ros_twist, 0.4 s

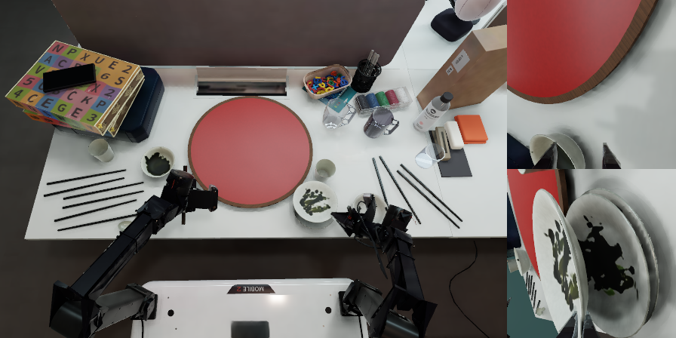R 249 -270 78, 53 63 -57, -37 -43 -82, 4. L 325 173 121, 54 -12 -83, -83 8 -55, 26. Camera 3 1 1024, 39 -2 -92, -2 -100 1

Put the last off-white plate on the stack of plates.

right_twist: {linear: {x: -0.001, y: 0.000, z: 0.000}, angular: {x: 0.00, y: 0.00, z: 0.00}}
right_gripper: {position: 0.000}
left_twist: {linear: {x: -0.001, y: 0.000, z: -0.001}, angular: {x: 0.00, y: 0.00, z: 0.00}}
left_gripper: {position: 0.026}
